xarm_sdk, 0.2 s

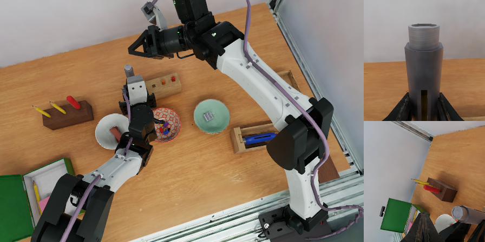R 523 12 258, 29 89 -36, 34 -45 -83, 0. L 513 43 122, 99 1 -10, 0 -100 -6, 24. Camera 153 -3 759, 29 -9 -95, -29 -96 0
right.set_servo_cartesian([523.2, 11.9, 257.9, -113.5, -25.2, -7.4])
right.set_gripper_position(0)
left.set_servo_cartesian([513.0, 43.1, 122.3, -151.5, -83.2, -28.2])
left.set_gripper_position(217)

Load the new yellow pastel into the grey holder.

right.set_servo_cartesian([522.6, 11.7, 258.8, -113.5, -25.2, -7.4])
left.set_servo_cartesian([512.9, 43.2, 153.0, -184.1, -88.2, 4.3])
left.set_gripper_position(115)
